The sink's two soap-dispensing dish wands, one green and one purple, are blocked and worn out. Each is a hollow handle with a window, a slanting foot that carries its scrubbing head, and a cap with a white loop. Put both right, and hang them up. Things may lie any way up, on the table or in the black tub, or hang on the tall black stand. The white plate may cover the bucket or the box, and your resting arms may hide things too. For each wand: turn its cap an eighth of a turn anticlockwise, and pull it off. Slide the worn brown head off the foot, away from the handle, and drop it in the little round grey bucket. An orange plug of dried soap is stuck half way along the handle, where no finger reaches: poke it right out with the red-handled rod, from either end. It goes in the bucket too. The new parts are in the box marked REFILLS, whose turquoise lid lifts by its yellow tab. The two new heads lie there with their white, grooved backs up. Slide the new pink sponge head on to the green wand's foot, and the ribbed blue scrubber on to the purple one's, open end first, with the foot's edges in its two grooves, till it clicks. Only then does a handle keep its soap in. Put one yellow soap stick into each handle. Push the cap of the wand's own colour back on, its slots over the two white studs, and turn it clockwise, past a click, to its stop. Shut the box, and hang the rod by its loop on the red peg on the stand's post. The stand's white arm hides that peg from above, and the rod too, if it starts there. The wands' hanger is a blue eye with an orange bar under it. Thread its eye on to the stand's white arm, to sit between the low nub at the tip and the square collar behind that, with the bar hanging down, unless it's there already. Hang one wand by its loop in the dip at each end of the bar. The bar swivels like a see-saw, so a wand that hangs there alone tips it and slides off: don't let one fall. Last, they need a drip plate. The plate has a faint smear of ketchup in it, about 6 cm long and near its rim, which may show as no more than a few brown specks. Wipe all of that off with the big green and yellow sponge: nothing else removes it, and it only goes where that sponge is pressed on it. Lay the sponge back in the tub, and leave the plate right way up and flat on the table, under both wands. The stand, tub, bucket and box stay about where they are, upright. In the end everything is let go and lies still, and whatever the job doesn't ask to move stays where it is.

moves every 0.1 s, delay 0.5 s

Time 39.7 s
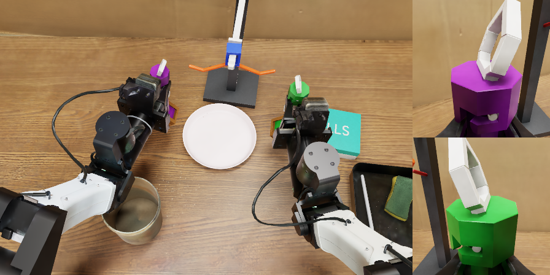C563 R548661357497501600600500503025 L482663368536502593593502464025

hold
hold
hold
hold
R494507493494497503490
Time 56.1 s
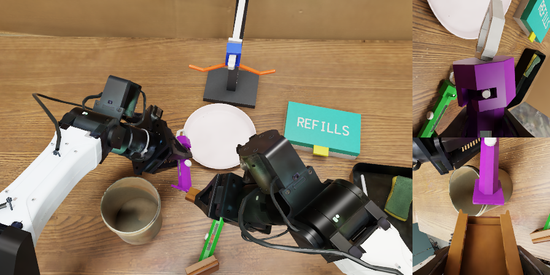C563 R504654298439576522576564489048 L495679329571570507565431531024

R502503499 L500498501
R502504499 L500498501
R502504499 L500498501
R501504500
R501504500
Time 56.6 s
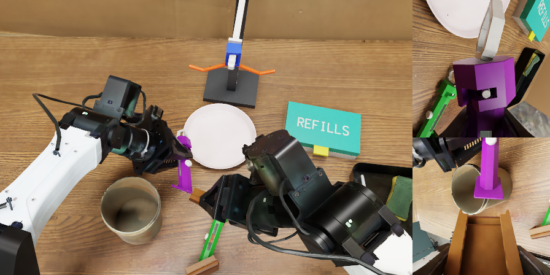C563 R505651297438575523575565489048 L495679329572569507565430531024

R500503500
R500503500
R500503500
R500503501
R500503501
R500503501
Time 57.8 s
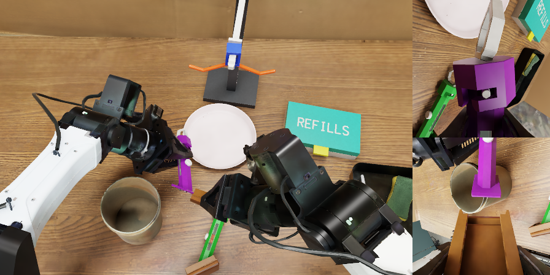C563 R506652297438576521575565487048 L495678330572569507564430531024

R459506513498496492490 L487508544
R446507518498495489490 L481516556499501502490
R435512521498496487490 L466522557500502502490
R432516523498497486490 L454524552502504501490
R434521519500497486490 L443522529504504500490
R438524516501497487490 L439522510505505499490
R459527510502498491490 L453517494505506498490
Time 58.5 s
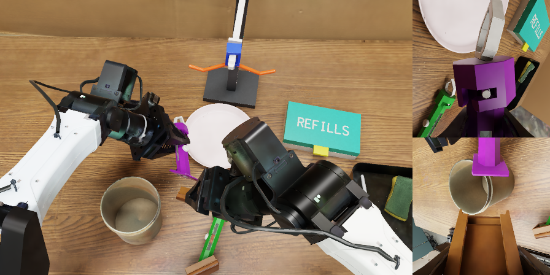C563 R497654300442580514580560489048 L493678339571570508564431534024

R477528506503500495490 L467514490505507498490
R491523503504501498490 L487512490504507498490
R497524500503501498490 L498512490501506498490
R501521496501501497490 L503512491499504498490
R500512495 L503511492498503498490
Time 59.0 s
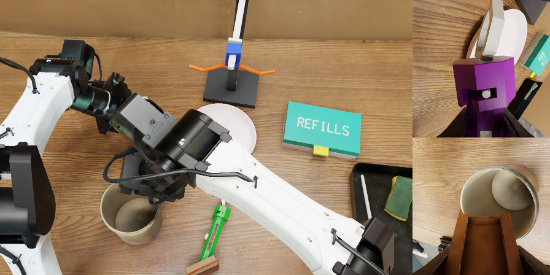C563 R470664308458591504590542494048 L471685355570571509564433538024

R499504496 L503511492497502499490
R499503496 L502511492497502499490
R499503496 L502510494
R499503496 L502507496
R500501496501501499528 L501505498
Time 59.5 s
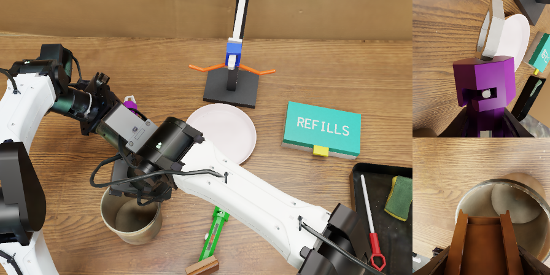C563 R467673310460591505591540495048 L464685355571570511564430531024

R500499498501501500528 L501503499
R501498500501501500517
R501497500
R501497500
R500497499
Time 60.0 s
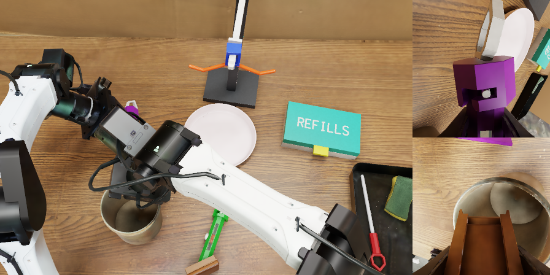C563 R466674309461592506592539495052 L465687353572569508564430531024

R500497499
R500497499
R500498500
hold
hold
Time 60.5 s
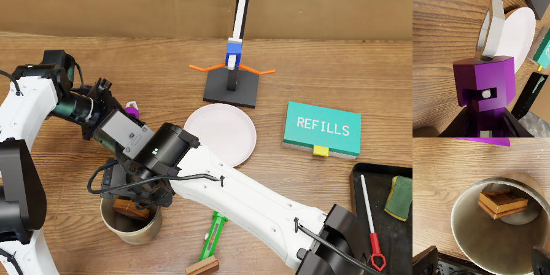C563 R466674309462592507592539494074 L465688353572569508564430532024

hold
L499490501503501500490
L499480503507502501490
L498460507520505504490
L495441512533508506490
L493430510544511510490
L492431506549513513490
L490445496547513516490
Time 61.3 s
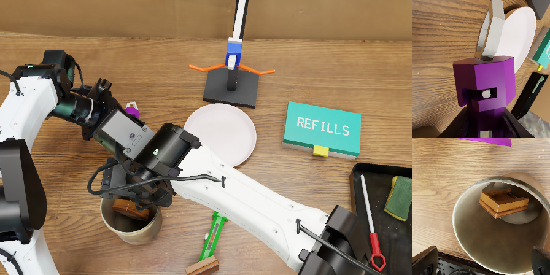C563 R466674309461592507592539494074 L465688352572569507564430532024

L488458490545512518490
R500489500 L485466484544511521490
R500479500 L484467480544509522490
R509461500498502506500 L484471476545508525490
R517450500496504511500 L484474472544507526490
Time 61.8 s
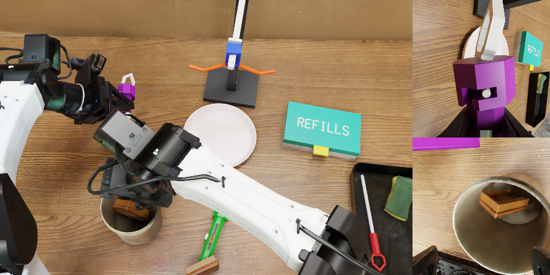C563 R466674309461592507592539494074 L464670355570565529570429493024

R526439503491506519492 L483480468543506528490
R528427511487509528492 L482484466542505530490
R508427523486508530493 L482489462542503531490
R487434527485505530500 L481491460542502532490
R467464520487500523500 L481496458540500533490
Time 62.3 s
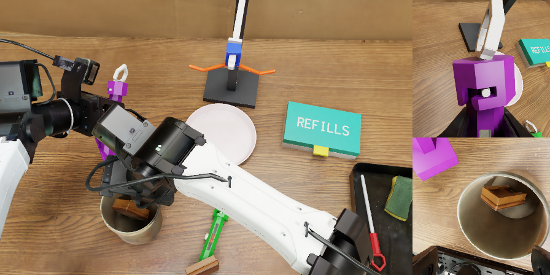C563 R469668308461592506592539494074 L461659348564554555577463448024

R459498513487498513500 L482500458538499533490
R460522506489498506500 L485502466531499528490
R465527504492500503500 L488501474524499523490
R471527497493499501500 L493497486515500515490
R476532496493499498500 L496494494510500510490
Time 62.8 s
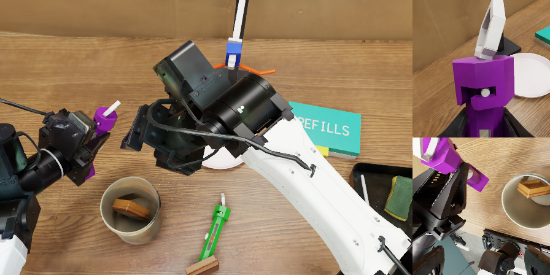C563 R475638316433574506572567481064 L456657332554534577575522437024

R483530500493500497500 L497492499506499506490
R490526501494500496500 L497492500505498504490
R494521503495501497500 L496492500504498503490
R494519503496500497500 L496492500504498502490
R495519503496500497500 L496494500503498502490
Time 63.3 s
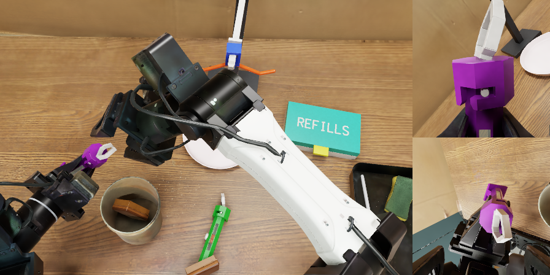C563 R462639319425566502564574478064 L451659320547521586564560451024

R495519503496500497500 L497495500502498501490
R496516502497500498500 L498497500
R497510501 L498498501
R498504499 L498499501
L498499501
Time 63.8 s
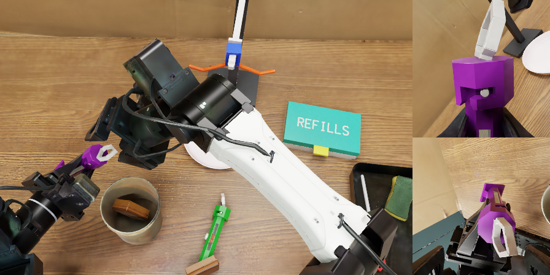C563 R460642318425566500564573476064 L451658320547519586561563453024

hold
hold
hold
hold
hold
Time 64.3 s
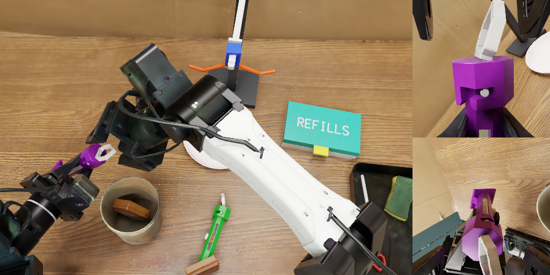C563 R459646319427568499566570474064 L451657320546519587561564454024

R496500498498499499500
R493501496497499499500
R490502496
R490498497
R493494499
R493494501502500502493
R493496502502500502493
R492498501
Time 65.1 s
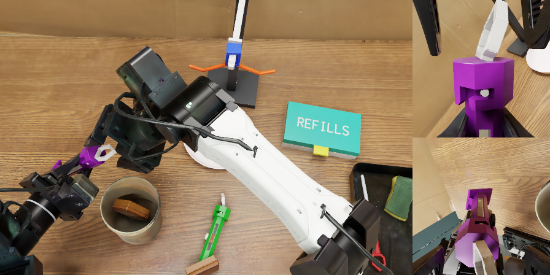C563 R458649318428569496568568472064 L450657320545519587561564454024

R492500502
R493502501
R495502502
R497501502
R499500503
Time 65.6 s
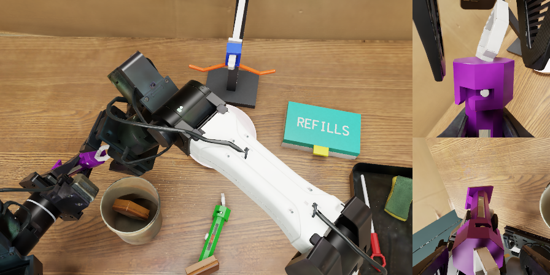C563 R455650317428569495567569473058 L450657320545518587561564454024

R500500503
R500500503
R500500503
R500500503
R500500503501501500460
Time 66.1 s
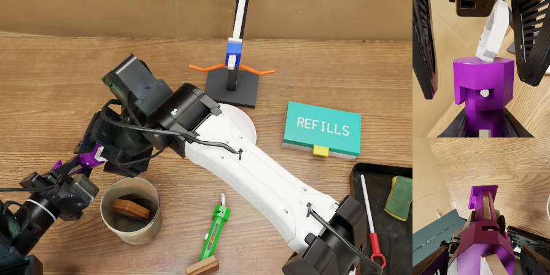C563 R453651317427568495567569473058 L450657320545519587561564454024

R500499502501500500460
R500498501500500500463
R500498501500500500464
R500498501500500500464
R500498501500500500464
hold
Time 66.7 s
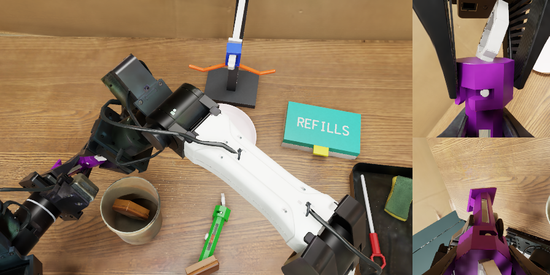C563 R453651317427569496567569473037 L450657320545518587561564454024

R500498500
R500498501505496501490
R500498500509493501490
R500498500517485502490
R500498500523479503490
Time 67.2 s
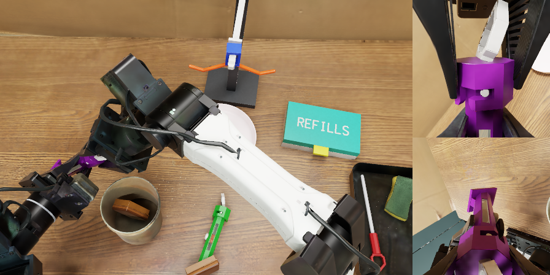C563 R453651318427569496567569473036 L450657320545519587562564454024

R500498500528475503490
R500498500530473503490
R500498500527476503490
R500498500523480503490
R500498500515486502490 L502500499
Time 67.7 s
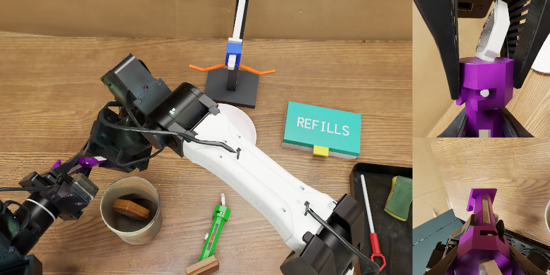C563 R453651317428569496568571483036 L450657320545519587562564455024

R500498500510491501490 L502501499
R500498500506495501490 L502501499
R500498500504497501490 L502501499
R500498500503498501490 L502501499
R500498500 L502501499
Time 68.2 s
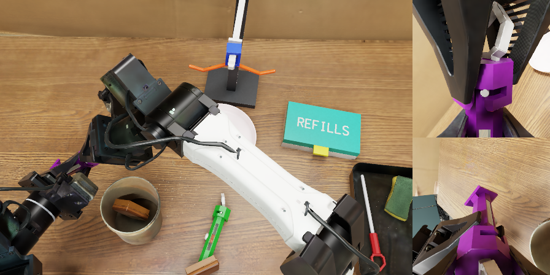C563 R453652317427569496566572521036 L450657321544518588562565455024

hold
hold
hold
hold
R501500499502499500490
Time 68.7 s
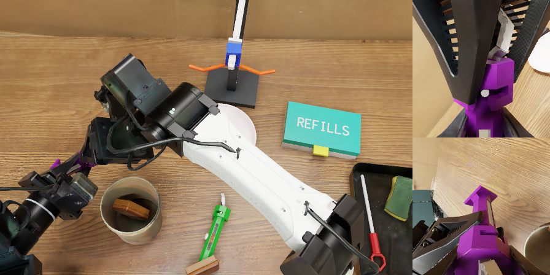C563 R453652317428569496565570529036 L450657321544518588562564455024

R503501498504499500490
R505501499504499500490
R507500500 L502501499
R508499500 L502501499
R508498501
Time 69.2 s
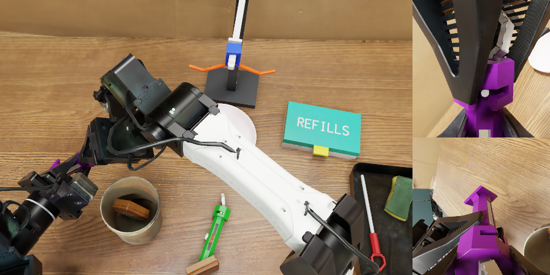C563 R453652317427569496565570530036 L450657321544518588562565455024

R510497501501501499490
R511495500502500499490
R512494499499502499490
R512492499496505499490
R513491500499503499490 L499502501
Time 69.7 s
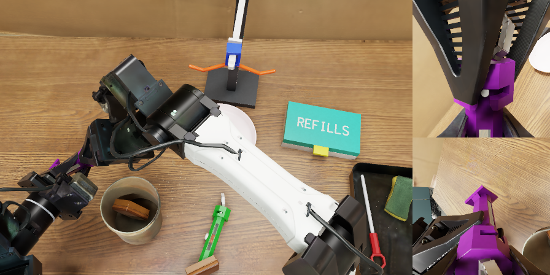C563 R453651317427568496563570534036 L450656320544518588562565456024

R515489501502500500490 L498502501
R516487502502501500490 L497502502
R517485502501502500490 L496502502
R517483503499503501490 L496502502
R518482503499503501490 L495502503500497501490
